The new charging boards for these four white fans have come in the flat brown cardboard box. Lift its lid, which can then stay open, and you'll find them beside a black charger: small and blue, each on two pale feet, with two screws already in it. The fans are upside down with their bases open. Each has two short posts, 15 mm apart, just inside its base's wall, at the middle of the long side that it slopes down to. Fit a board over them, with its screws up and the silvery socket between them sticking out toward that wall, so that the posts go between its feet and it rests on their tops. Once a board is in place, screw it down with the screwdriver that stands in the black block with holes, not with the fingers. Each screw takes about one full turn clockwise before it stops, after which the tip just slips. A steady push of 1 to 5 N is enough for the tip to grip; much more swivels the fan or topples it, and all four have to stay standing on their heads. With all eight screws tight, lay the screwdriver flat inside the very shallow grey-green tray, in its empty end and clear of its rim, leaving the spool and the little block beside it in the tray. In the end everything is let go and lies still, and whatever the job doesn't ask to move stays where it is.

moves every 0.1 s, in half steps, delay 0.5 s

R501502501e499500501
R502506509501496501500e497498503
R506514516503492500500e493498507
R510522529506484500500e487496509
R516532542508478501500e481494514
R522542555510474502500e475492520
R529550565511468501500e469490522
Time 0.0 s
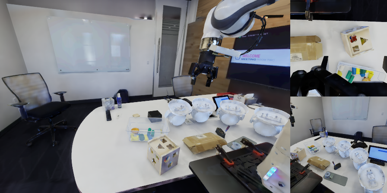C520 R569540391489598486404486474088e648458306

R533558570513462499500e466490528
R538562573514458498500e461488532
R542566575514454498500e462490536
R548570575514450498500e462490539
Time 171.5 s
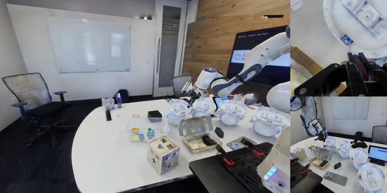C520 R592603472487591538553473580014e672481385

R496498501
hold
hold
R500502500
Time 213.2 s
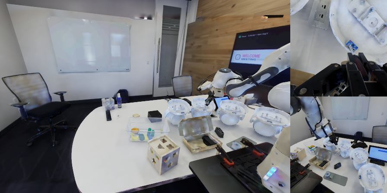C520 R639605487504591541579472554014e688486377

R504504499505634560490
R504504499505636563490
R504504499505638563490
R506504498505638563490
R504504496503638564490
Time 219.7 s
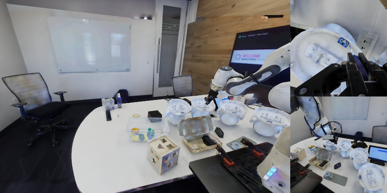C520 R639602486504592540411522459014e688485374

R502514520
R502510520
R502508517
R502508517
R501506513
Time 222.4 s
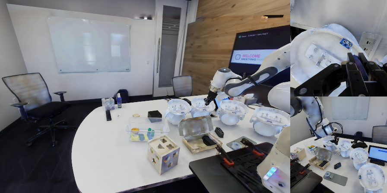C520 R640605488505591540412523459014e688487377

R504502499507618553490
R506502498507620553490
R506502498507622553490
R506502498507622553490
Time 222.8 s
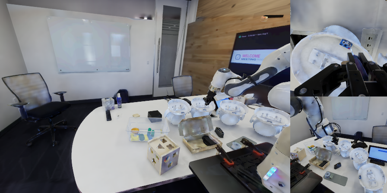C520 R639605489505591540403515480014e688487377

R507502496507624553490
R509502498507624553490
R510502496507624553490
R510502496507624553490
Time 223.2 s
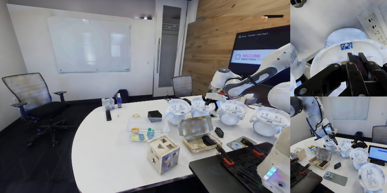C520 R639605489505591541413484547014e688487378

R510502496503586537490
R510502496502550520490
R509478486499524508490
R507456475500512503490
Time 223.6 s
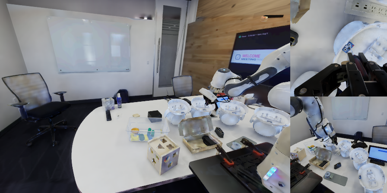C520 R639605489505591541457465583014e688487378

R514460477499500499490
R518468476498494494490
R521484476495488491490
R521492476495484491490
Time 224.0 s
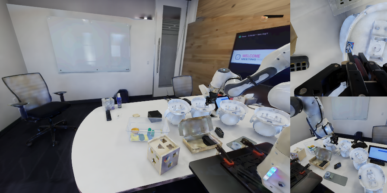C520 R639605489505591541501459591014e688487378

R520496477495482491490
R518498478495484491490
R514496480493446474490
R510492481491406457490
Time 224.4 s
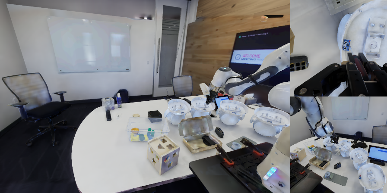C520 R640602490505591542503458591014e688486376

R505490482490382447490
R505490482491404457490
R505490482491398454490
R505490482490384450490
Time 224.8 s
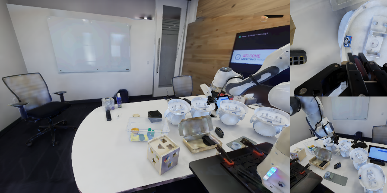C520 R642603489506591541490459591014e688486376

R505490482491372444490
R505490482491400457490
R504490483491396454490
R502490485490382450490
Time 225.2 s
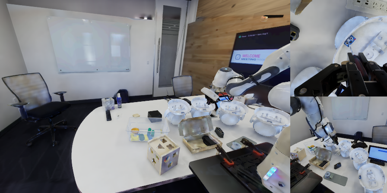C520 R642603489506591541443469577014e688486376

R501490483491372444490
R501490483491400457490
R502488485491394454490
R501488486490382450490
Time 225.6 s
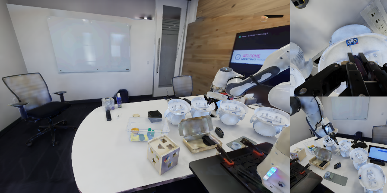C520 R643603489506591541407491535014e689486376

R501488486489372446490
R501488486491400457490
R501488486491394454490
R501486486490382450490
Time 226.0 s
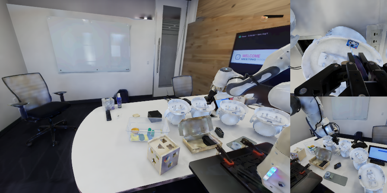C520 R643603489507591541403516481014e689486376

R502486487491370444490
R502486487491400457490
R502486487491394454490
R499486487490382450490
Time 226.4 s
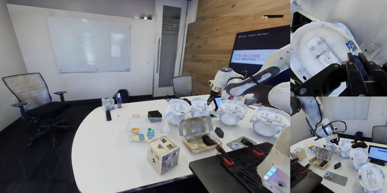C520 R643604489507591541434535433014e689486376

R499486487489372443490
R499486487491400457490
R502486487491396454490
R504486486489384448490
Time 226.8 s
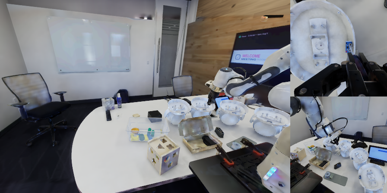C520 R643604489506591541490542410014e689487376

R504486486489372443490
R504486486490402455490
R502488485490398453490
R502488485489386448490
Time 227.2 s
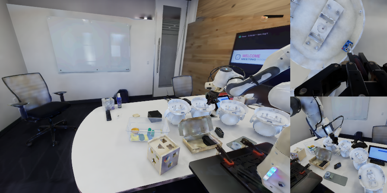C520 R643604489506591541554532422014e689487376

R501488486488368441490
R501488486490360437490
R502488485488354436490
R502488485490394453490
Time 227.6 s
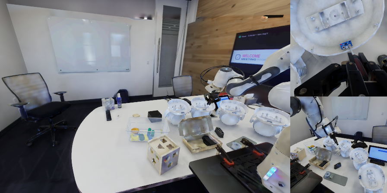C520 R643603489506591542590513459014e689487376

R502488485493436471490
R502488485495468486490
R501490483496484493490
R502490485498490494490
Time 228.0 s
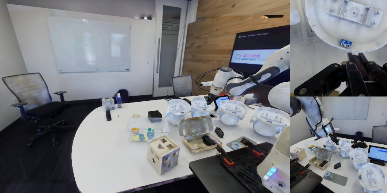C520 R643603489506591541597485520014e689487376

R502490485497494497490
R501490483497494497490
R502490485
R502494487
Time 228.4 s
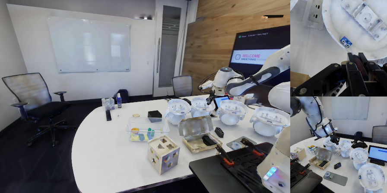C520 R643603489505591541582472551014e690487375

R502498490
R500500494
hold
hold
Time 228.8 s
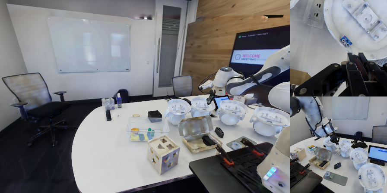C520 R643602488506591541580471553014e690487375

hold
hold
hold
hold
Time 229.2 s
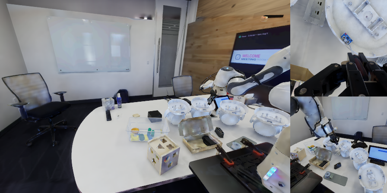C520 R643602487506591541579471554014e691487373

R484500506
R465500509500502497490
R451502511
R444502515
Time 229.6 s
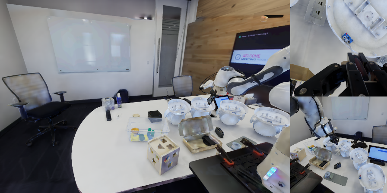C520 R643602487505591540579472554014e691487373

R461506519
R479510521
R494518521
R501524523
R503526521
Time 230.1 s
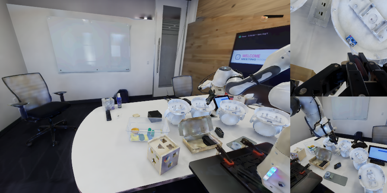C520 R638602486506592540578471556014e689487375

R501524523
R499518517
R499514511
R500514506
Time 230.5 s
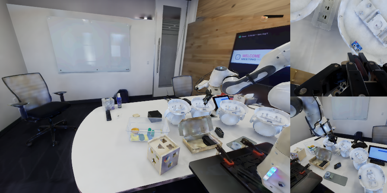C520 R635603487507592539578471555014e688487378

R500514503
R499514499
R498514494
R498514491
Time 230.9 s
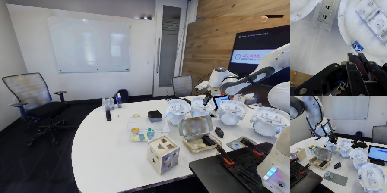C520 R635604488506592539578472555014e688488379

R498512486
R498512483
R500512482
R502510485
R505508488
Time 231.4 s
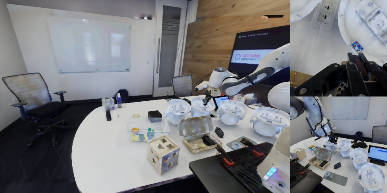C520 R635604488506592539578471555014e688488379

R506500489
R505490490
R504480486
R501470486
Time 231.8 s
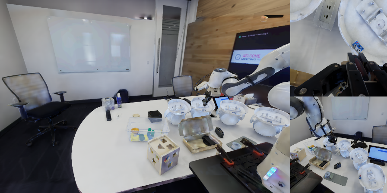C520 R634605487506592539578471555014e688488379

R513470488
R525476492
R530484492
R527488495
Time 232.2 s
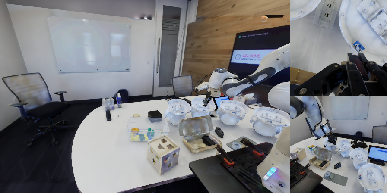C520 R634605485506592539579471555014e688488378

R521488497
R517488498
R516488500
R516488500
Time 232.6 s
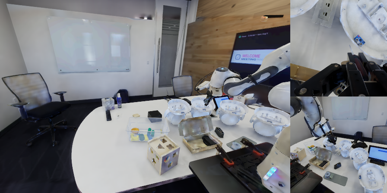C520 R636603484507592540579470554014e689486376

R513488499
R507488499
R503488500
R500488500
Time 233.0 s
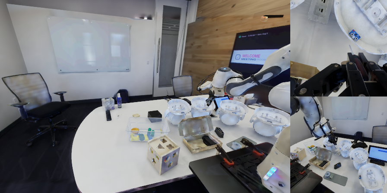C520 R640603484508592539580470553014e690486374

R497488500
R500490500
R501492499
R501496499
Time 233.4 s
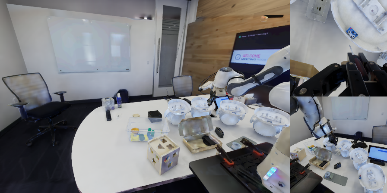C520 R642603483508592539580471553014e691486373

R501500499
hold
R500504500
R501504501
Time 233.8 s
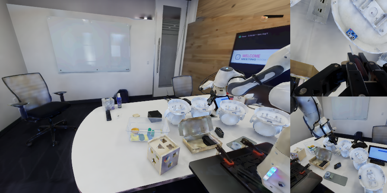C520 R642602484507591540579471553014e690485372

hold
hold
hold
hold
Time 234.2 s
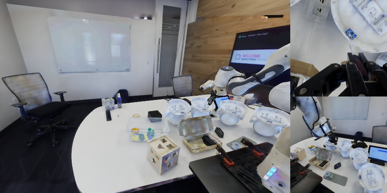C520 R642601483507591541579470553014e689484372

hold
R498500510
R500500516
R500500521
R500502527
R500504530
R497506530
R494508524
R493508519
R494508514
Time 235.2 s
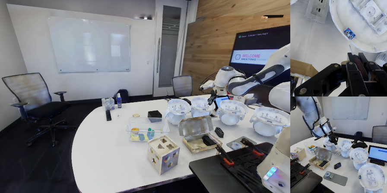C520 R643601484507591541579470553014e689484372

R494508511
R494508511
R494508511
R495508510
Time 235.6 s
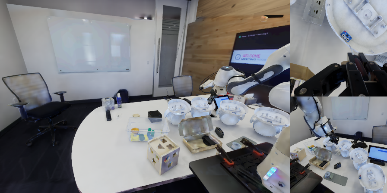C520 R644601486507591541579470553014e689484373

R497506505
R501506501
hold
hold
hold
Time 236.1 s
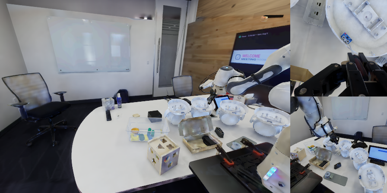C520 R643601487506591541579470553014e689485374

hold
hold
hold
hold
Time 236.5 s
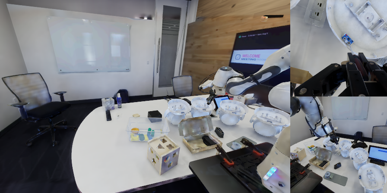C520 R642602488506591540579471554014e690487375

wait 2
R500500503e499500501
R498508507e492502509
R497512508e491504514
R498512510e492504512
R499508508
R501506507
R501504504
R503504503
R501504501
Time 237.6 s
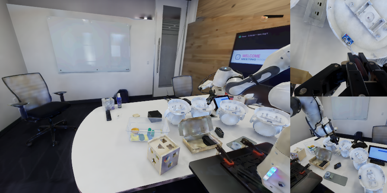C520 R642603488507591540579471554014e690487375

R501504501
hold
hold
R497500503
R497498503
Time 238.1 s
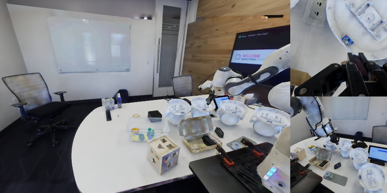C520 R642603489507591540579470554014e689487376

hold
hold
hold
hold
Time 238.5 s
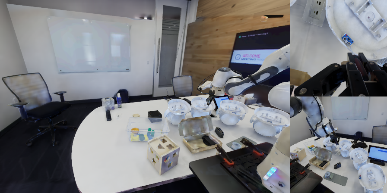C520 R643604489507592540579470554014e689487376

R499506501
R500510503
R500510503
R498506504
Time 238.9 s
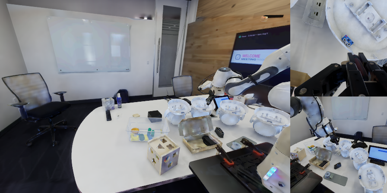C520 R642604489507591540579470553014e689487376

R500504503
hold
hold
hold
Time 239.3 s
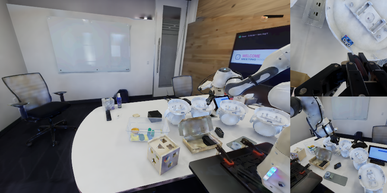C520 R642604489507591541579470553014e689488377

R500502503502540520490
R501502501505580539490
R500502500507612550490
R501502499508626557490
R501502499508634560490
R501502499509636561490
R501502499508638563490
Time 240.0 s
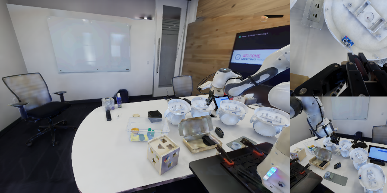C520 R642605490507591541585474545014e689488377

R501502499508638563490
R503502497509638564490
R503502497509638564490
R503502497509638564490
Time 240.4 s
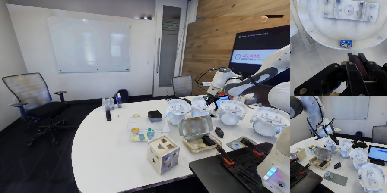C520 R643605490507591541599500483014e689488377

R503502497509638564490
R503502497509638564490
R504502496509638564490
R503502495508638563490
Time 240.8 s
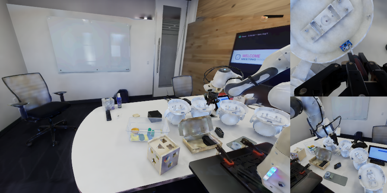C520 R643605490507591541560529425014e689488377

R503502495508638563490
R503502495508638563490
R503502495508638563490
R503502495509638561490
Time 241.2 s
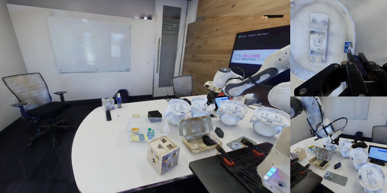C520 R643605490507591541486541410014e689488377

R503502495509638561490
R503502495509640561490
R503502495509640561490
R503502495509640561490
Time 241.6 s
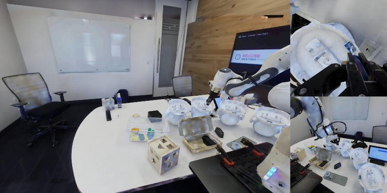C520 R643605490506591541420529447014e689488377

R503502495509642561490
R503502495508638560490
R502502493507602544490
R502500493506602543490
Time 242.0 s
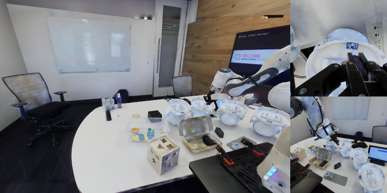C520 R642605490506591540403496523014e689488377

R502500493506610549490
R502500493507624556490
R502500493505590539490
R502500493501552523490
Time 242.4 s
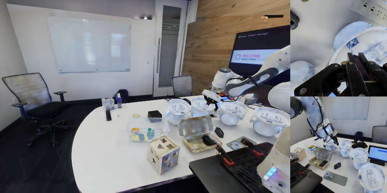C520 R642605490506591541437472572014e689488377

R501478483499524508490
R497456473498510504490
R497460476499500499490
R501476477496490493490
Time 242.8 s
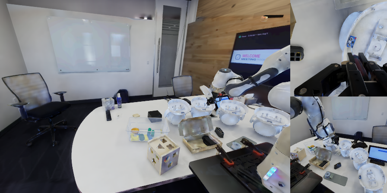C520 R642605490506591541493459591014e689488377

R506494479494484487490
R504504483492478485490
R504504486494482487490
R504504486490448471490
